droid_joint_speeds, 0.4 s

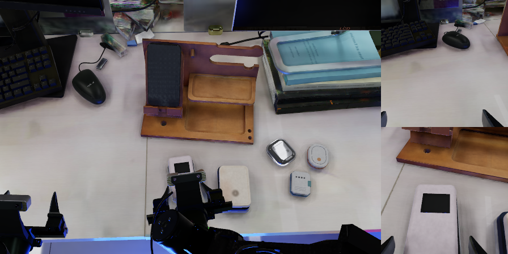R joints 65 98 45 9 47 35, 282 -15 57, 86 11 -50, 14 -99 1, 69. L joints -8 14 3 -4 -7 1, 249 288 116, 96 -2 -28, -3 -100 -5, 88. Camera -14 -13 854, 49 -2 -87, -3 -100 1

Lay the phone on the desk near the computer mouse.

[-0.19, -0.57, -0.31, -0.31, -0.05, 0.07, 0.20, -0.76, 1.96, 0.33, 1.59, -0.69, -0.19, 0.00]
